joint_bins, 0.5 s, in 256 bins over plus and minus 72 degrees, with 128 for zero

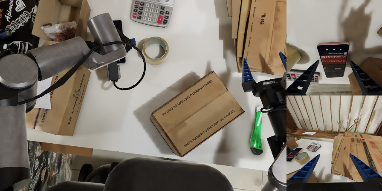R joints 7 -11 -30 -121 114 -53 43, 433 -306 222, 92 28 -28, 29 -96 -1, 101. L joints -75 35 -87 -66 -113 -56 19, 490 149 21, 23 6 -97, -21 98 1, 95. Camera 170 7 1000, 16 2 -99, 11 -99 0

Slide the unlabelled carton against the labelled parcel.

130 117 123 135 114 121 120 253 125 133 130 120 130 124 126 242
